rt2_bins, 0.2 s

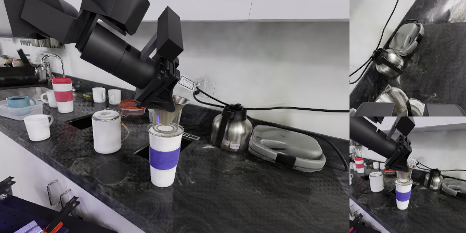R 336 -305 238, 74 -49 -46, -67 -49 -56, 7. Camera 20 -492 348, 83 45 -34, 50 -86 8

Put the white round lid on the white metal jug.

0 128 128 128 128 126 128 139
